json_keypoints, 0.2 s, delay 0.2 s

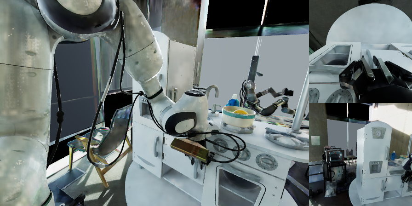R 491 -278 292, 27 -7 -96, 20 98 -1, 39. Camera -84 -362 699, 85 46 -24, 48 -87 3
{"arm": {"points": [458.5, -269.5, 407.4, 485.3, -306.7, 292.6, 497.0, -248.6, 291.8]}}

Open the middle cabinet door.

{"arm": {"points": [460.3, -262.7, 409.4, 488.6, -299.4, 294.7, 501.1, -240.4, 294.7]}}
